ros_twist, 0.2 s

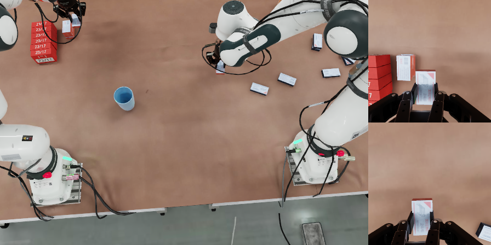R 379 -193 67, -1 2 -100, -8 -100 -2, 32. L 641 437 118, 1 4 -100, 6 -100 -4, 35. Camera -277 4 1184, 34 -2 -94, -8 -100 -1

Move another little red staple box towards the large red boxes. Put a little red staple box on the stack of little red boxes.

right_twist: {linear: {x: 0.012, y: 0.128, z: -0.046}, angular: {x: 0.00, y: 0.00, z: 0.21}}
right_gripper: {position: 0.000}
left_twist: {linear: {x: 0.050, y: 0.127, z: -0.026}, angular: {x: 0.00, y: -0.02, z: 0.00}}
left_gripper: {position: 0.000}
